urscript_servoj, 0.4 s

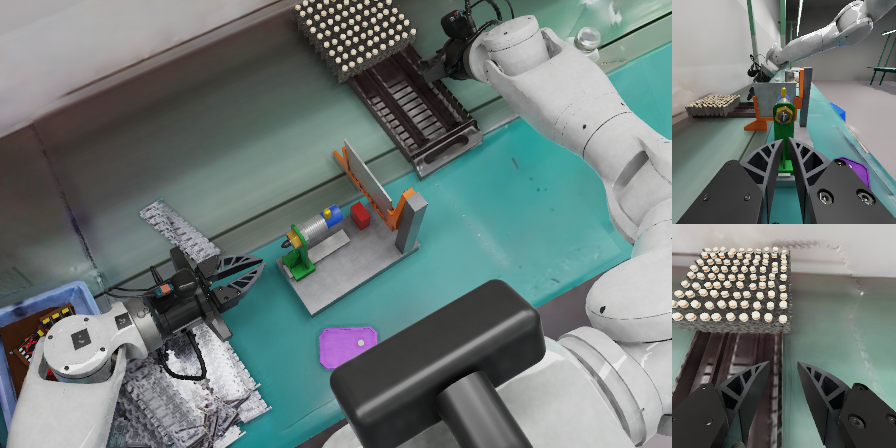R joints -62 -45 55 -57 48 32 8, 566 -403 53, 64 7 -77, 10 -100 0, 34. L joints 75 -42 -44 -86 -36 -15 -54, 344 48 151, 9 -97 -25, -100 -9 0, 16. Camera 37 84 1071, 31 -17 -93, -48 -88 0
servoj([-1.0810, -0.7840, 0.9519, -0.9972, 0.8306, 0.5535, 0.1462]) # right
rq_move(159) # right
servoj([1.3014, -0.7289, -0.7664, -1.4937, -0.6243, -0.2636, -0.9389]) # left
rq_move(211) # left

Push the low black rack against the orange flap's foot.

servoj([-1.0803, -0.7959, 0.9475, -0.9799, 0.8242, 0.5390, 0.1476]) # right
rq_move(158) # right
